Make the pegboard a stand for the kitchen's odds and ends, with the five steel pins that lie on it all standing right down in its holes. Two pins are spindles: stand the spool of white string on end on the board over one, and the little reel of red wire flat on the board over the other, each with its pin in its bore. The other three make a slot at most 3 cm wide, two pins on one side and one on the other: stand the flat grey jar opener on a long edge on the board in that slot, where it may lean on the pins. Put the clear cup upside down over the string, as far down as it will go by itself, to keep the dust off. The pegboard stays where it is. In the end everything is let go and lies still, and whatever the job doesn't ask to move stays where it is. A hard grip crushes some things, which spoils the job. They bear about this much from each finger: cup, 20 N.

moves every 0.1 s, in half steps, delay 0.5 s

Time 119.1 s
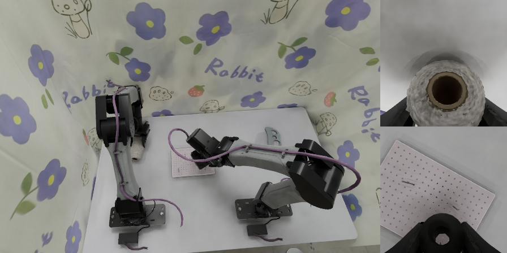C559 R504707340476587544584496555032 L438723357496588453600500492051

R426440495537512546500
R428442497537512548500
R440446500531510544500
R446454499529508544500
R452458503527508544500
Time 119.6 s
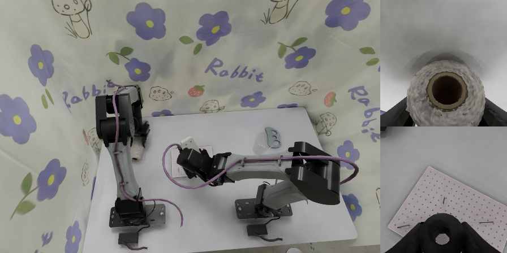C559 R491704333464572560583495556032 L438723357496588453600500492051

R458460501522508539500
R466462506518506533500
R471458510516506533500
R477466509514506527500
R480470505513504523500
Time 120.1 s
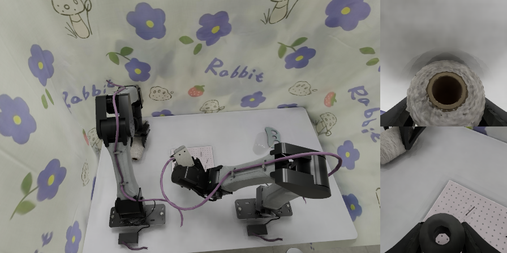C559 R485705330457558569583495556032 L438723357496588453600500492051

R480466505511504521500
R482466505509504521500
R486470505509504517500
R488474505507504514500
R488474505507504514500
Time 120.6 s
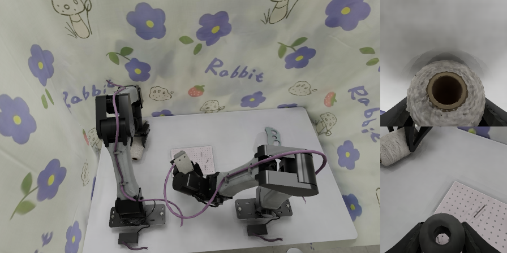C559 R484709330455554571583496556032 L438723357496588453600500492051

R486468505507504516500
R484466505507504518500
R482464505507504518500
R482462505509504519500
R482462505509504519500
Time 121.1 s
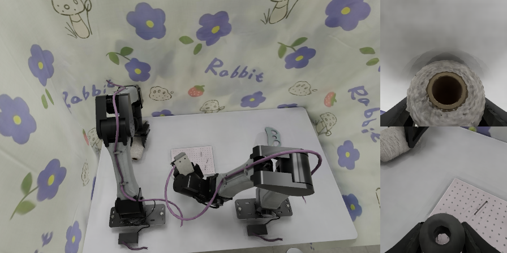C559 R484710329455554571582494556032 L438723357496588453600500492051

R482462507507504518500
R484466507507504518500
R486472505505504514500
R490478503503502510500
R494486502502502506500
R496490500
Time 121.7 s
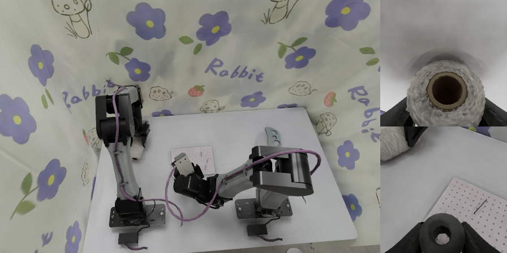C559 R484710329454552572583495556032 L438723357496588453600500492051

R496492500
R496494500
R496496500
hold
hold
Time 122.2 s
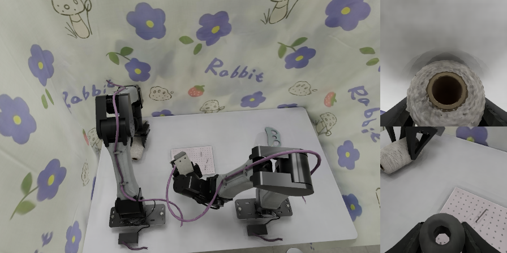C559 R483707330453548574584498554032 L438723357496588453600500492051

hold
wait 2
R502504498
R502504498
hold
R502510498498498498500
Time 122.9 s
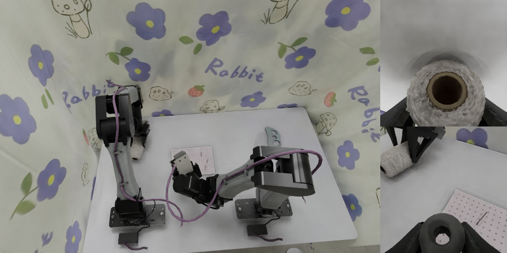C559 R482706330452547574584499554032 L438723357496588453600500492051

R502516498498498494500
R502522498499498492500
R502528498499498490500
R502532498499498490500
R500532498499498490500
R500528498499498492500
R498524498499498492500
R498522498499498492500
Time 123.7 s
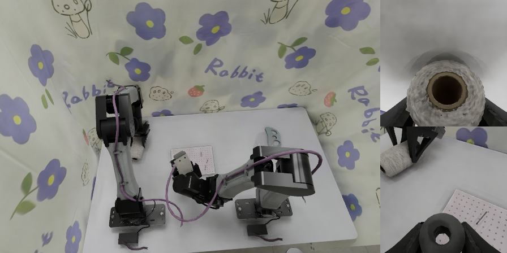C559 R483707330453548574584497554032 L438723357496588453600500492051

R498522498499498492500
R500526498499498492500
R502530498499498490500
R500530498498498494500
R496526498500498500500
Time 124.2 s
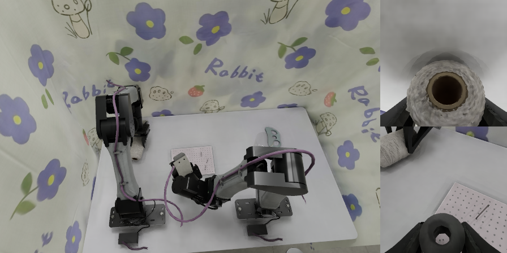C559 R483710330455550574584495554032 L438723357496588453600500492051

R494526498500498506500
R496528498499498508500
R500532498499498508500
R504534498499498508500
R504528498500498506500
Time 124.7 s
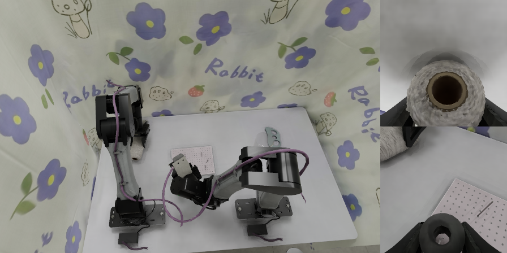C559 R483713330457551574584492554032 L438723357496588453600500492051

R504524498499498508500
R504522498499498508500
R506526498
R510528499
R512528497
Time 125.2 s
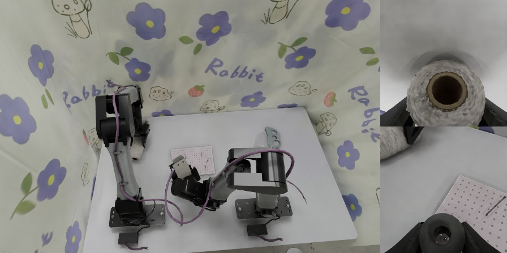C559 R482717330454549574584496554032 L438723357496588453600500492051

R512526497
R512522497
R510516499
R510516497
R512518497
